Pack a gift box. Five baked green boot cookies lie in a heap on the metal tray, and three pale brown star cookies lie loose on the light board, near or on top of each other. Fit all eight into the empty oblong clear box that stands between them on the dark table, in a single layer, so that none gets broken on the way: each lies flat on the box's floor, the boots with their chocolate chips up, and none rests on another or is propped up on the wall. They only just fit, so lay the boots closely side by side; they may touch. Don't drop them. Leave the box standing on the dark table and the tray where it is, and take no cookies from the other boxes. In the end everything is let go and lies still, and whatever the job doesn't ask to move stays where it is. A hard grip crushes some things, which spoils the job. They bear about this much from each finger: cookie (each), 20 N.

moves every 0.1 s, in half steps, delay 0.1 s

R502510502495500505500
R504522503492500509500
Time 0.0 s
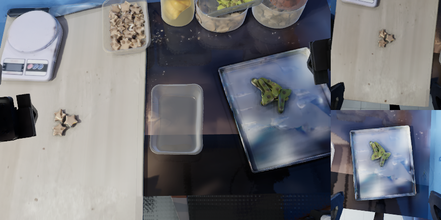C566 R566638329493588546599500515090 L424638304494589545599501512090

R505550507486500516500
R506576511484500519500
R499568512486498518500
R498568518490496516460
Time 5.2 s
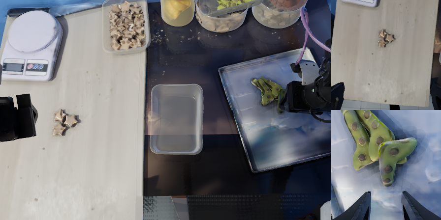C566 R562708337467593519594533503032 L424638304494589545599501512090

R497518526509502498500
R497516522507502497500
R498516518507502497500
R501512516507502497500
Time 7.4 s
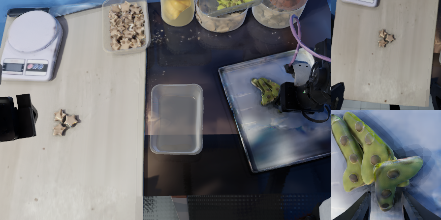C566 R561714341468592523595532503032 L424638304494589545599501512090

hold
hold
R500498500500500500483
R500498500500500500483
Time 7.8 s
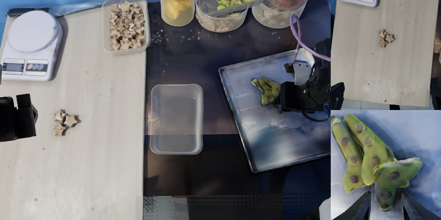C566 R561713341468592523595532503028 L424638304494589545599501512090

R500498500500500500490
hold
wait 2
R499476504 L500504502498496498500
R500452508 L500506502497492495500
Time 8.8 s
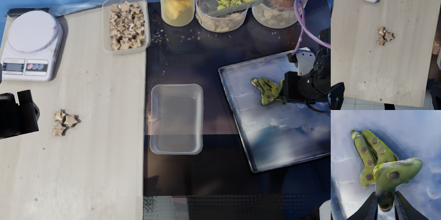C566 R561703344469592525595531505017 L423641306495591541598497520090

R474430466500474482500 L501526515489460483460
R455450460501462476500 L501538523488454481477
R445466462506456471500 L498550528488450481500
R436486462506456471500 L497558534487448483500
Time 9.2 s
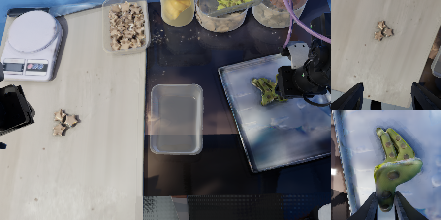C566 R554694341473594522596523517017 L424646308497594534592490537049

R435496460504456470500 L496564536487448483500
R456500466503470476500 L496548530490458488500
R458500467503470476500 L494548529492458490500
R452500465503470474500 L496550530490458490500
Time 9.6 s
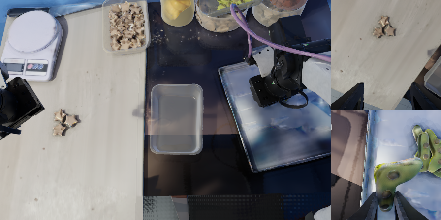C566 R542693337480596519591511539017 L423655313498597526581487557048

R461498469503474478500 L497546524491464492500
R451496469503470478500 L497554526488462491500
R450494475503470476500 L499556526488458491500
R461494483505474478500 L499546522489464494500
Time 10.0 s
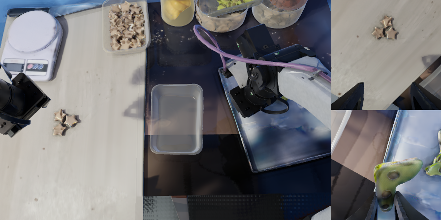C566 R532693332487598517585502553017 L422662318498598521569486571048

R449498479501470478500 L499550524489462494500
R450506475497470475500 L497552526487458495500
R461506480497474477500 L498546520489464496500
R452504476497470477500 L497552524487462495500
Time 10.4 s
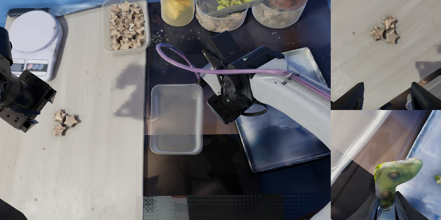C566 R521692328493598517575494566017 L422671322499599514555489583048

R450502473497468475500 L496548528488458498500
R463502480496474479500 L495540523490464498500
R452504474495468476500 L496540528488462498500
R455504472493468474500 L496538528488458499500
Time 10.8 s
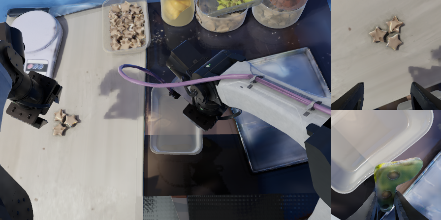C566 R510692325498599516563489577017 L422679325500600508540493591048

R466504478495472476500 L497530524490464500500
R459504473493466476500 L498534518488460499500
R467504473491466474500 L497530514488458499500
R475504481493472476500 L497522514489464502500
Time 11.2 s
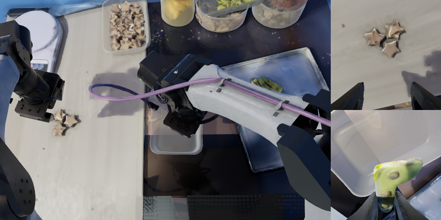C566 R500692322504599514549486586017 L421685329501600503523497597048

R478508477492466478500 L498524510489464502500
R488508477492464480500 L499522506491462502500
R495506485493468484500 L499516504491468502500
R500514490495474487500 L498520502493476503500
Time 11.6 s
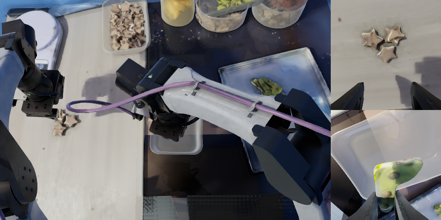C566 R493693319508599513534485593017 L421689331501600500506500600048

R508520493496480489500 L498522502495484503500
R507524495496484489500 L498524498495488503500
R505524495496484491500 L499528494494490501500
R505522495498488491500 L501528488492492500500
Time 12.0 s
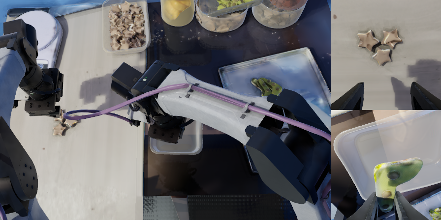C566 R492694318510599512525485596017 L420691333501600502498498600048

R505522497499490494500 L503530486490496500500
R507526497499494494500 L503530486490496500500
R509530498499494494500 L501532486490498500500
R513530497497496493500 L503528484490498500500
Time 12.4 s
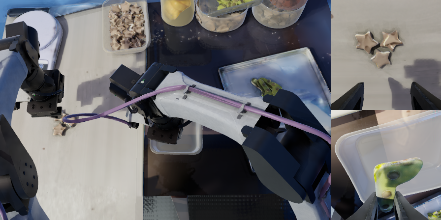C566 R491696318509599513523485596017 L420693333501600502496498600048

R513526495497496493500 L503522484490498500500
R513520495497496493500 L503518486490498500500
R513518495497496493500 L501516484490498500500
R515518495497496493500 L503516484490498500500
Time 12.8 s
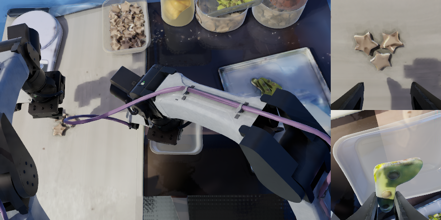C566 R491697318509599513523485596017 L420694333501600502496498600048

R515518495497496493500 L503514484490498500500
R513514495497496493500 L503512484492500500500
R508508500 L501508486492500500500
R504504501 L501504488494500501500
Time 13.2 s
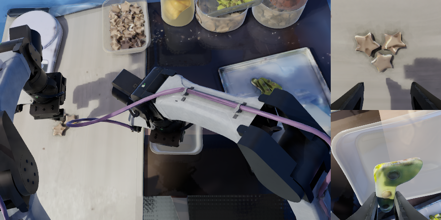C566 R493699317511599512521486597017 L421696333501600500495500600048

L500500492
hold
hold
hold
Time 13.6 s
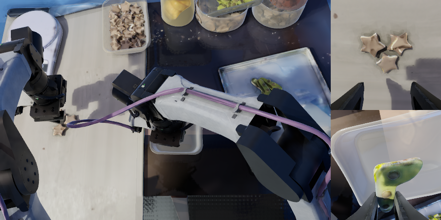C566 R493699317512599512520485597017 L421697331500600498495502600048

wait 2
R496504497 L502508502
R493510492 L502518502502498500500
R486528487 L504532503502496500500
R479542483500498500500 L505542505502492500500
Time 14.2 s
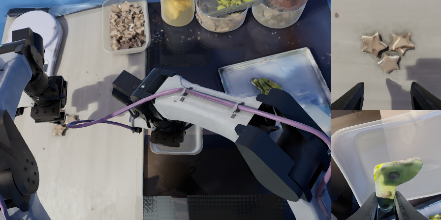C566 R493700317513598512519486597017 L421698330501600496495504600048

R479554483 L504544509504492501500
R482554490 L501544513504494501500
R484546497503504505500 L499538512506494501500
R483526503503504505500 L499526514506496501500
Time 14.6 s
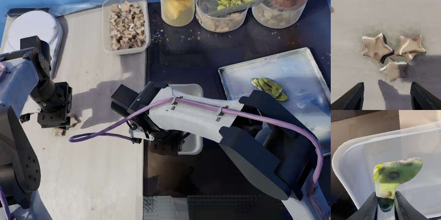C566 R492709314515598511517487598017 L422704330501600495492505600048

R483520503505504507500 L498522512506498501500
R485518501503504505500 L498518512
R490520500503504505500 L498520510
R490518500 L498518508
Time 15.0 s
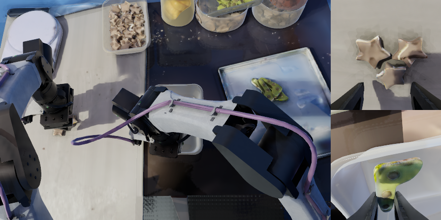C566 R491712315514598511517486598017 L422707330501600497491503600048

R492518498 L498520508
R490516500 L498522508
R492510498 L499518506
R493510496 L499518506
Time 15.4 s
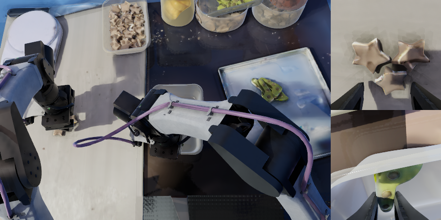C566 R491715315513598512518486597017 L422709330501600497491503600048

R495510495500502500500 L499516506
R495510495 L498512508
R495510495 L499510506
R495510495 L499508506
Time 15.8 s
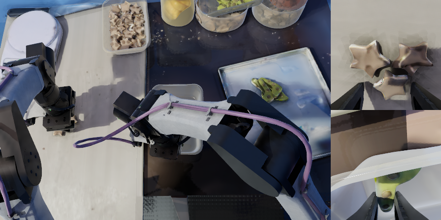C566 R491716315513598512517486597017 L422710330501600497491503600048

R495510495 L499506506
R496508497 L499506506
R496508497 L499506504
R497508495 L500504502
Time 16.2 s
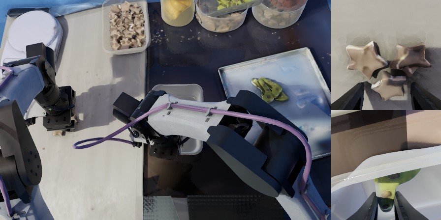C566 R491716315514598513518485597017 L422711331500600498491502600048

R497508495
R497508495
R497508495
R497508495
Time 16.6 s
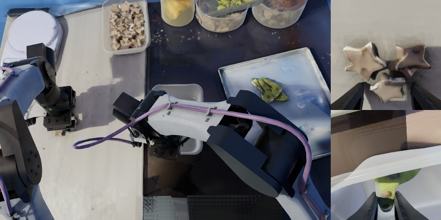C566 R491716315514598513518485597017 L422711331500600498491502600048

R497508495
R497508495498502502506 L500500500500500500481
R497508495498502502506 L500500500500500500481
R497508495496502501505 L500500500500500500490
R497510493
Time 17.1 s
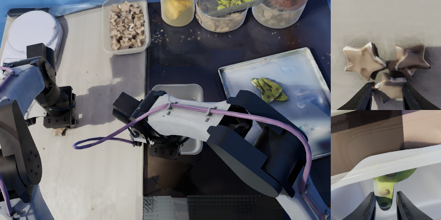C566 R491715315514598514518484597021 L422711331500600498491502600031

R497510493
R495510493
R493486496 L499476504
R490462500497502504500 L500452508
R494428501497504505500 L503420507500502500500
R502396502497506505500 L507392506502506500500
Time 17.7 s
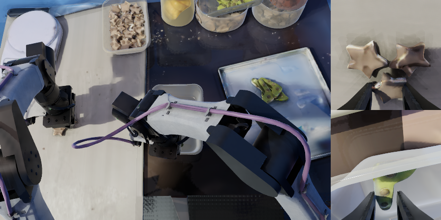C566 R490714315515598513518485597022 L422708332500600497491503600031

R520382512494512507500 L528394496502516500500
R538374522494516509500 L546400487502524500500
R544388524494518509500 L546416487502526500500
R559418531492518509500 L559438492504528501500
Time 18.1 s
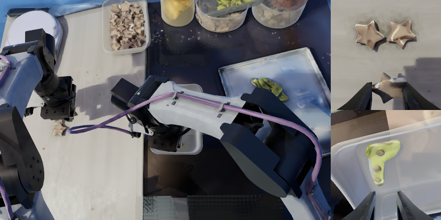C566 R494703318514599510525487596022 L428698331500600496499504600031

R564442534492516507500 L566454496504528501500
R569454539492514509500 L577462496506528499500
R575458542492512509505 L583466493506528499500
R577460541492510509505 L582468491506528499500
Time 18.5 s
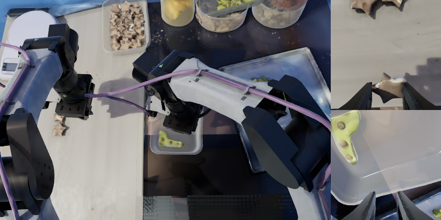C566 R503701325514599505534491593023 L438696331500600495511505599031

R575460540492508509500 L583470495506526499500
R552460525494504507500 L558470498506518499500
R552460525494504507500 L558470498506518499500
R555460530494504509500 L562470497506518499500
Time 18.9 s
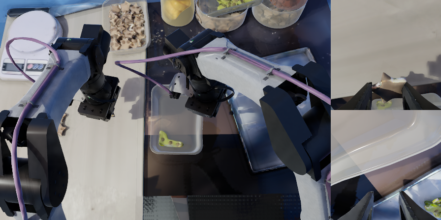C566 R515701332514599500543495590026 L452696330499600495525505597031

R565460540494508509500 L576470498506522499500
R552460535498506508500 L562470499507516497500
R551464537496506507500 L563470503507516497500
R552470535494504507500 L564472505507516497500
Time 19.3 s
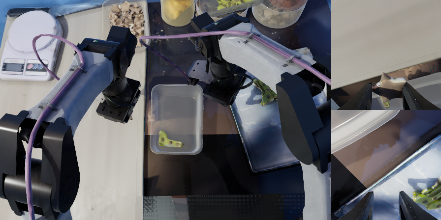C566 R525699338512599497549497587026 L463696328498600495536505593031

R562474544492506507500 L578472506505520497500
R555478532493506505500 L563480503502516498500
R557480528491506504500 L563488501500516498500
R555478528489506504500 L564492497498516500500
